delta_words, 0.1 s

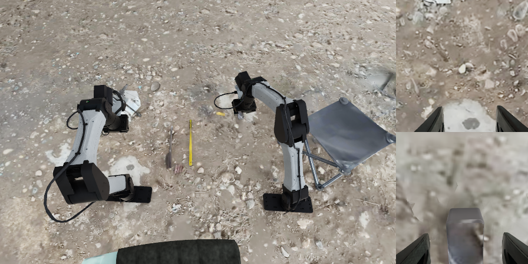R 217 902 604, -3 99 12, 99 1 17, 60. L -327 775 437, 0 97 24, 100 0 1, 44. Camera 936, 0 88 48, 100 0 0

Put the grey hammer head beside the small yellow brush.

R down 11 near 1 tipright 1 open 1 L right 0 open 1
